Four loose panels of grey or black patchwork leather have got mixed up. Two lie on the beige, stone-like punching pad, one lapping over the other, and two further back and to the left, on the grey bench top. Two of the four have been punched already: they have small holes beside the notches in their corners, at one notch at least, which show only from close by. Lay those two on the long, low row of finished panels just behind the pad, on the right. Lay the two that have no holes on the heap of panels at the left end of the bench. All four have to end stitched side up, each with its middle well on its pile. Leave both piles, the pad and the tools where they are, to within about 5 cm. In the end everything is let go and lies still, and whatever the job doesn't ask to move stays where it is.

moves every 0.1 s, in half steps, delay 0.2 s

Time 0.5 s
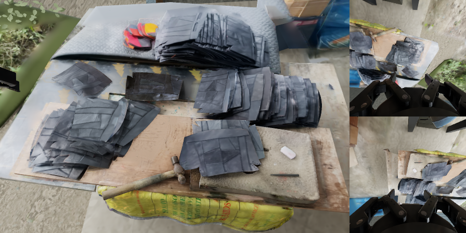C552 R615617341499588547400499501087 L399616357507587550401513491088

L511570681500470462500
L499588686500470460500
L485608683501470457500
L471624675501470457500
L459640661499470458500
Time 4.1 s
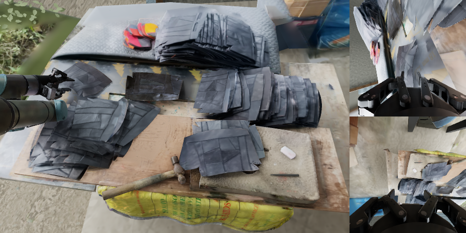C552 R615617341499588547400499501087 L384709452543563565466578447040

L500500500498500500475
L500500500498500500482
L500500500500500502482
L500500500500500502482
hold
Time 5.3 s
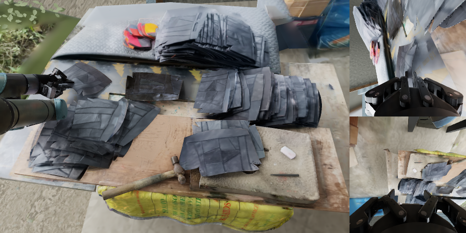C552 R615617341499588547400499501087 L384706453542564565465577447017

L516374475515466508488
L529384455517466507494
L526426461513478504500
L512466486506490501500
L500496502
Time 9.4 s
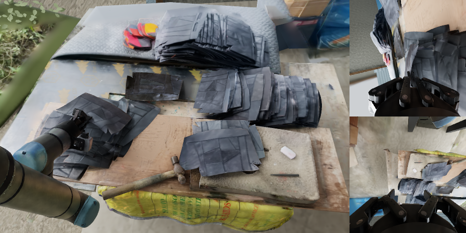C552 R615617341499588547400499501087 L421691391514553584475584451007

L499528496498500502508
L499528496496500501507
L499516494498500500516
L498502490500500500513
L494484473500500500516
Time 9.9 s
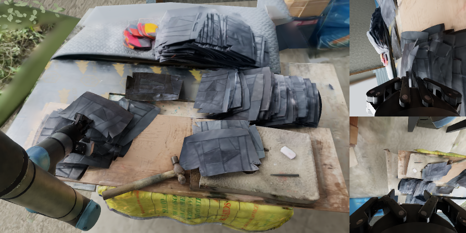C552 R615617341499588547400499501087 L421696391514554583475583450015

L492474461500500500506
L491442447
L491420445
L526408486489494494500
L559422529478488487500
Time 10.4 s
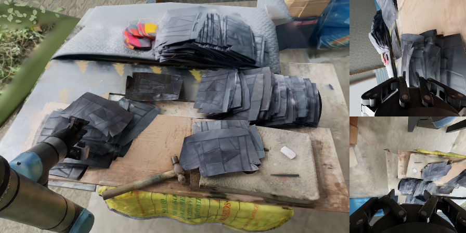C552 R615617341499588547400499501087 L419687381514554583474583450031

L555450538482490489500
L521480515493496495500
hold
hold
hold
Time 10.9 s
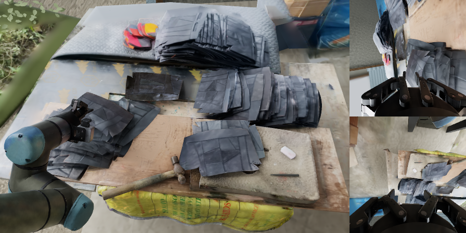C552 R615617341499588547400499501087 L427677385513561578482579441031

hold
L512504514
L548516549498498498500
L598536594495496497500
L643562625491496495500
L672586637491496495500
L682604627491496495500
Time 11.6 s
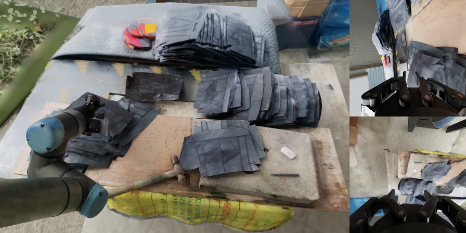C552 R615617341499588547400499501087 L442682399513563577484578439031

L675612608493496495500
L644604576493496497500
L594574546
L541536518
L511508504
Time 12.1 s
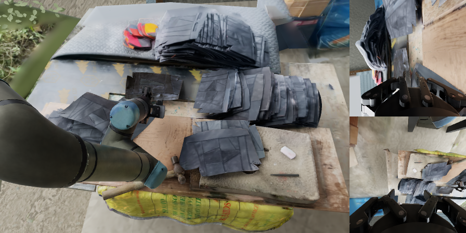C552 R615617341499588547400499501087 L477704422513567574489575434031

hold
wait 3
L504502512
L503504522
L505510532
L501510522
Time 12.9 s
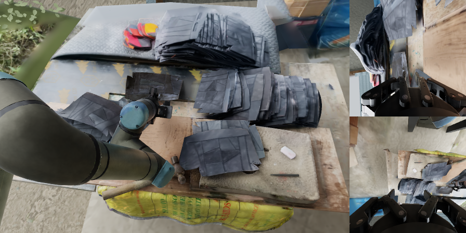C552 R615617341499588547400499501087 L479705424513567574489575434031

L504510524
L502512524
L502514528
L502518524
L504520524
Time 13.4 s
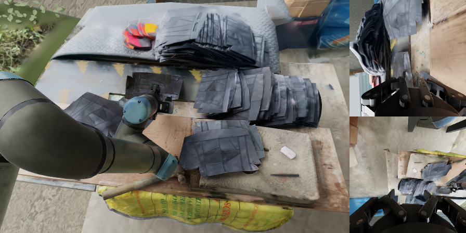C552 R615617341499588547400499501087 L480707430513567574489575434031

L502524524
L501524522
L500516512498500500470
L501508506498500498470
L498502500498500498470
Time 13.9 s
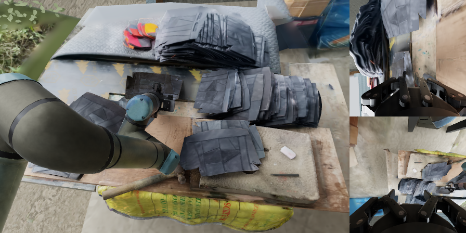C552 R615617341499588547400499501087 L481711435512567573489575434031

L498500500500500500482
L498500498500500500483
L500500500500500500483
L500502500500500500483
hold
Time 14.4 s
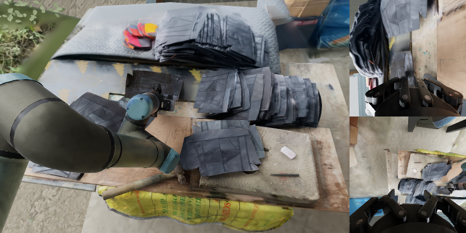C552 R615617341499588547400499501087 L481712435513567573489574434018

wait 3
L500472500
L500442502
L505398503504504489490
L509376503511510478486
L532372499512510476489
L554382495511508482493
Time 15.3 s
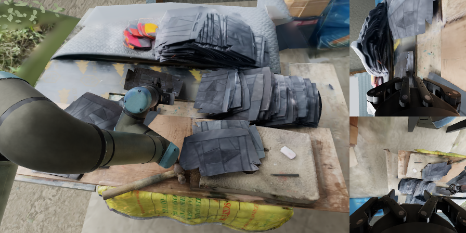C552 R615617341499588547400499501087 L481700436516566574490575435010

L584400491506504489500
L597408489505504491500
L607416487505502493500
L605418487505502493497
L565444492
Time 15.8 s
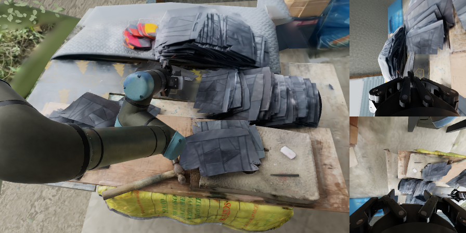C552 R615617341499588547400499501087 L497678434527559576496580440004

L526470498
L498492502
L498492502
L500492502
L500492500
L500496500
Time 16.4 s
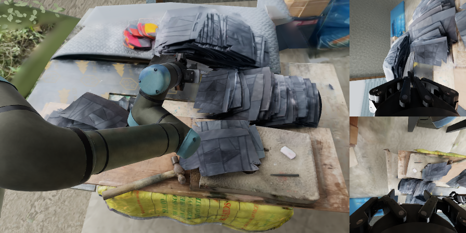C552 R615617341499588547400499501087 L508670432529557577497581441004

hold
hold
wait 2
L526502500
L593504497
L680508487
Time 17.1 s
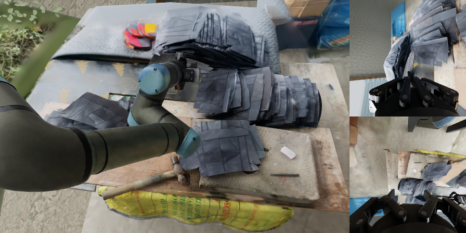C552 R615617341499588547400499501087 L508669432529557577498581441004

L744512467
L761514446
L731514435
L656510447
L570508471
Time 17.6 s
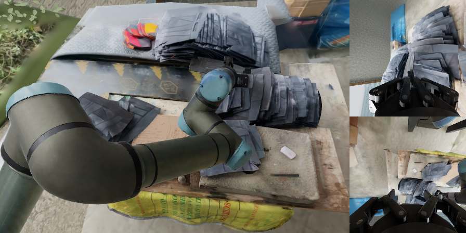C552 R615617341499588547400499501087 L557670424529557577498581441004

L517504491
L502504500
hold
hold
L502504500
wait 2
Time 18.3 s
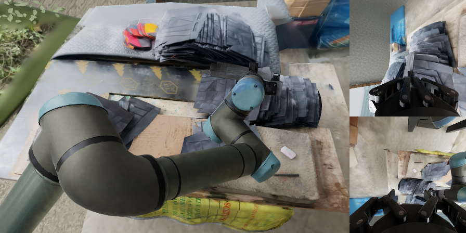C552 R615617341499588547400499501087 L566671421529557577498581441004

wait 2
L500512498
L500524498
L500534498500502502497
L500534500
L499534496
L497538494
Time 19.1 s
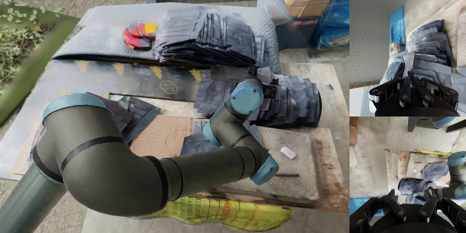C552 R615617341499588547400499501087 L566675421529557577497581441004

L497540492
L498538490
L498540488500500502495
L496536488500500502495
L496534488
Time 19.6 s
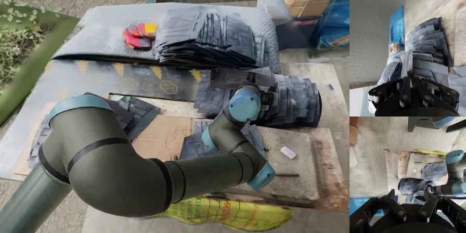C552 R615617341499588547400499501087 L566681420530556577497581442007

L496534488
L496532490
L496532490498500500492
L496534488498500500491
L496534488498500500491
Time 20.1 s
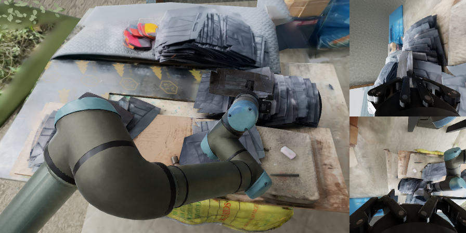C552 R615617341499588547400499501087 L566687417529556577497581442010

L496534490
L497534492
L497534492
L497530494
L497528496
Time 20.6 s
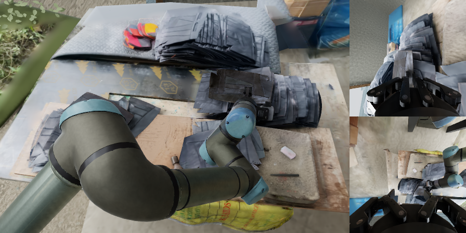C552 R615617341499588547400499501087 L565693416530556577497581442012

L497528496
L497528496500500502514
L497530496
L497518492498500502513
L494506489498500502511
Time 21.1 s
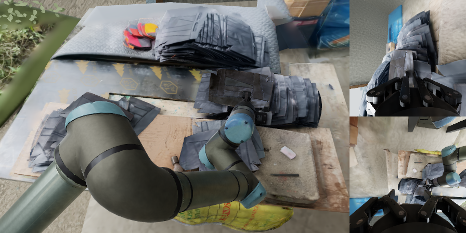C552 R615617341499588547400499501087 L565699415530556577497581442015

L490480473
L486466464
L482434450502500498514
L480412449502500498514
L452402451502514500513
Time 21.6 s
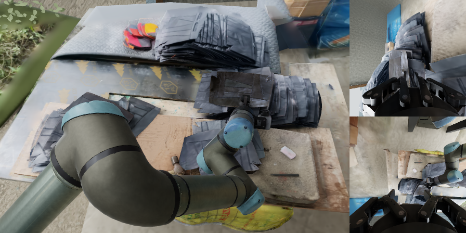C552 R615617341499588547400499501087 L563696409529557577496581441027

L426414455502528502500
L406420458505538503500
L406420458504538501500
L404420459504538501500
L404420459504538501500
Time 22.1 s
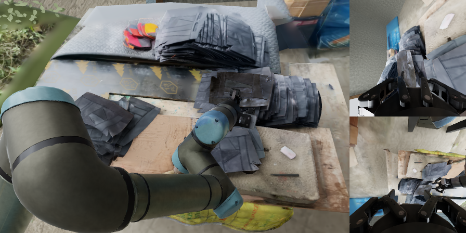C552 R615617341499588547400499501087 L547677398543556571483582445040

L404420459505536503500
L404420459505536503500
L439448473502522502500
L474478490502510500500
hold
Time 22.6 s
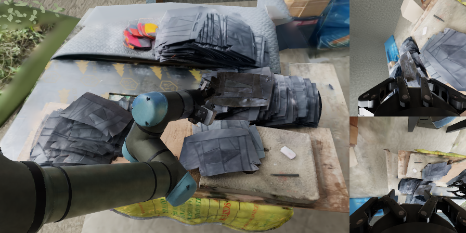C552 R615617341499588547400499501087 L528661389559556558468583454040

hold
hold
hold
L496504501500502502500
L492522499499508506500
L484550499498520511500
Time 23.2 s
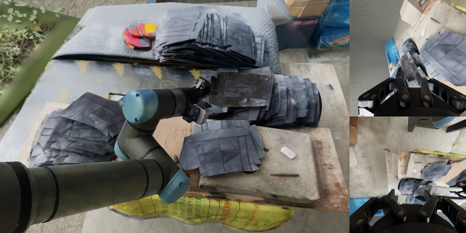C552 R615617341499588547400499501087 L526660388561555557467583455040

L473576496498530514500
L464592492499538516500
L455598485499544516500
L448602478498548512500
L441598473499550508500
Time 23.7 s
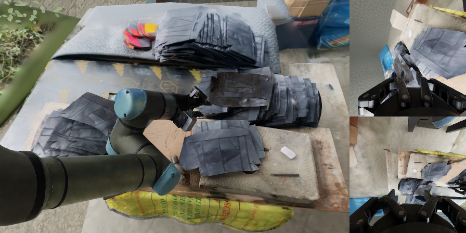C552 R615617341499588547400499501087 L521674387565562544451579462040

L438590467500550502500
L435576464502548498500
L437564461503544491500
L444550464502538489500
L453536469502530488500
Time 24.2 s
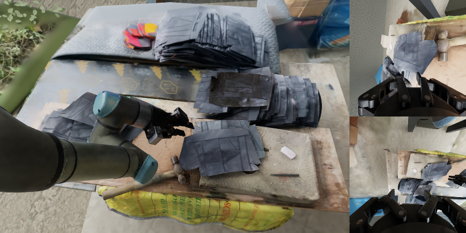C552 R615617341499588547400499501087 L508694380575564516438577485040

L462524476502522489500
L475514484503514491500
L489506494501506496500
hold
hold
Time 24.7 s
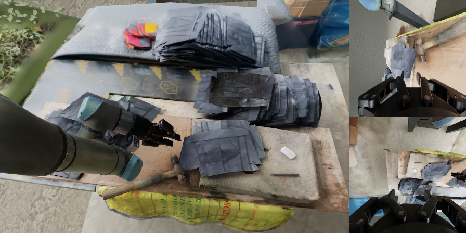C552 R615617341499588547400499501087 L499701375582557502443582499040

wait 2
L510508500
L518516501
L527520502500500502500
L527520502
L527518502
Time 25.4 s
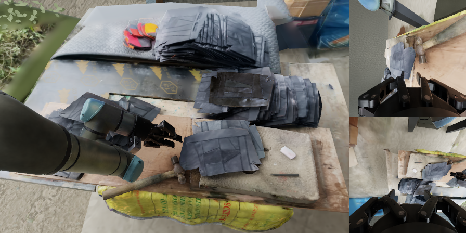C552 R615617341499588547400499501087 L501703375582557502443582499040

L527518502
L520512501
L522514500
L524514500
L520514501
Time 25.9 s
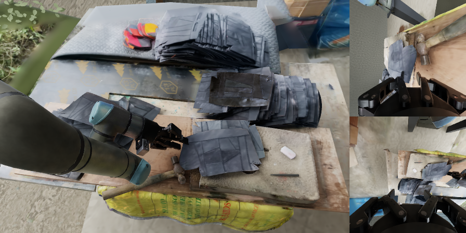C552 R615617341499588547400499501087 L506707375582558502442582499040

L510506500500498500460
L502500500500498500460
L502500498500500500460
L502500498500502500475
L502500498500500500481
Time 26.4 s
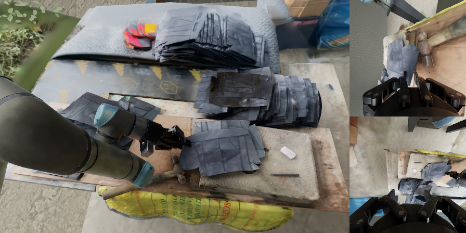C552 R615617341499588547400499501087 L509708375582558503442582498023

L500500500500500500481
L500500500500500500481
hold
hold
hold
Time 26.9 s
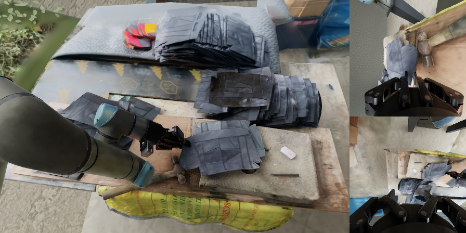C552 R615617341499588547400499501087 L509708375582558502442582499019

hold
L502470500
L504440499
L514396500
L522378500500500500484
L539368502500500500485
L549374502500500500488
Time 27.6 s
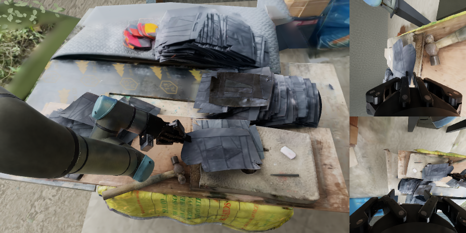C552 R615617341499588547400499501087 L511694375581558502442581498013

L567394526504488497490
L575410553507474493492
L582422570509466491493
L580426570507466491494
L580426568507468493495
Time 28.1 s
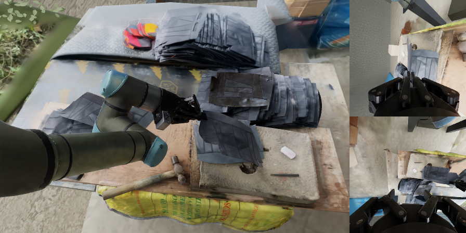C552 R615617341499588547400499501087 L523672381582556512444583495006

L580426568509466492500
L551452542505480495496
L523480517502492498496
hold
hold
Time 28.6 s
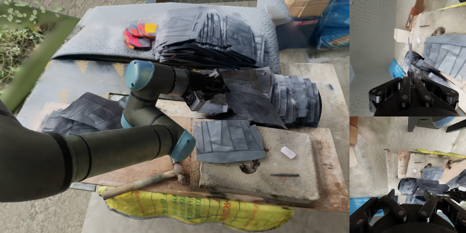C552 R615617341499588547400499501087 L539658395580551532451586487005

hold
hold
L505498505
L517496518
L536498535
L555498554
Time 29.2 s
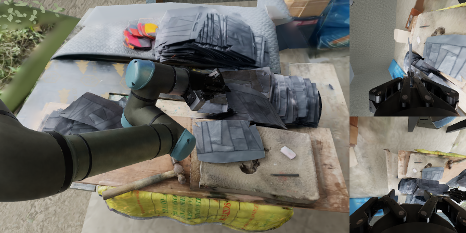C552 R615617341499588547400499501087 L540657396580551532451586487005

L570500568
L579502578
L586504583
L590508585
L590510585
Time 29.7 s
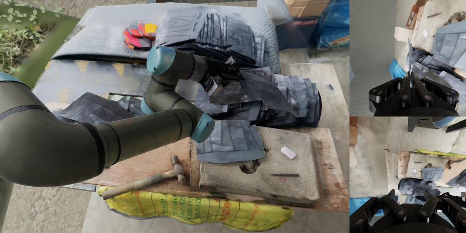C552 R615617341499588547400499501087 L553657410580551532451586487005

L588514581
L583516576
L575520567
L566522558
L557522550
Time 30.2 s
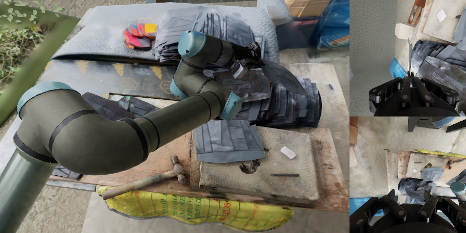C552 R615617341499588547400499501087 L575659430580551532451586487005

L545520539500500498496
L535518529
L525516518
L516510512
L507506505
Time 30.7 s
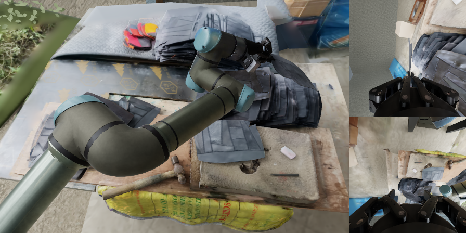C552 R615617341499588547400499501087 L584663439580550533451586487005

hold
hold
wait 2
L502514498
L502526498
L502534498
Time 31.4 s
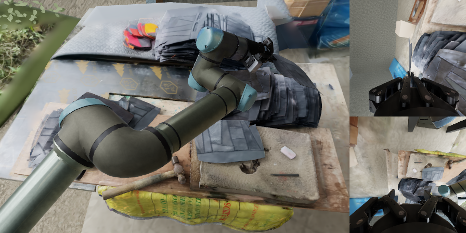C552 R615617341499588547400499501087 L586664440580550532451586487005

L500532500
L500520500
L500520498
L498524498
L496532499
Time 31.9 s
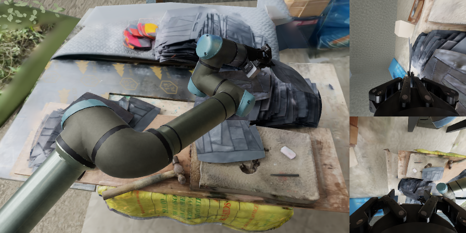C552 R615617341499588547400499501087 L586670440580550532451586487005

L496534499
L493534497
L493532497
L493534497
L494534499
